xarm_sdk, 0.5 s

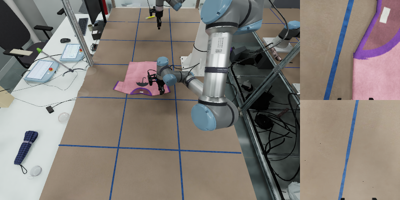R 345 -435 141, 0 0 -100, 16 -99 0, 44. L 330 346 39, 0 0 -100, 22 -98 0, 45. Camera 379 1116 1001, 3 -58 -81, -100 -3 -1
right.set_servo_cartesian([344.7, -434.8, 140.5, 179.9, 0.0, 9.1])
right.set_gripper_position(426)
left.set_servo_cartesian([329.6, 345.6, 39.2, 179.9, -0.1, 12.8])
left.set_gripper_position(433)

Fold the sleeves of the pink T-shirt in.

right.set_servo_cartesian([344.8, -435.0, 140.5, 179.9, 0.0, 9.1])
right.set_gripper_position(427)
left.set_servo_cartesian([278.0, 306.0, 66.2, 179.9, -0.2, 59.3])
left.set_gripper_position(430)
